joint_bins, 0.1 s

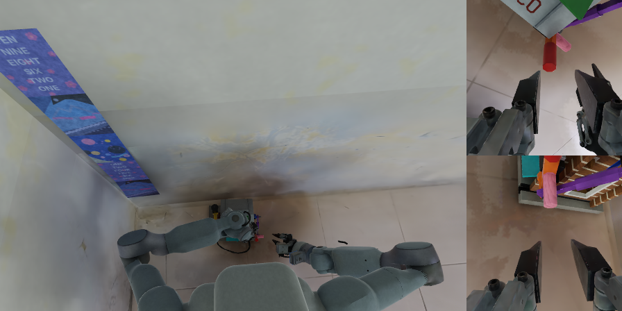R joints -23 25 -81 104 4 -8 16, 283 -164 119, 46 49 -74, 87 -6 50, 27. L joints 19 -62 52 -107 -148 -25 -70, 285 -63 210, 0 -27 -96, 62 -75 21, 30. Camera 64 36 1572, 41 -3 -91, -8 -100 -1

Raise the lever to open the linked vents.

128 127 128 128 128 129 128 71 128 128 128 128 128 128 128 76
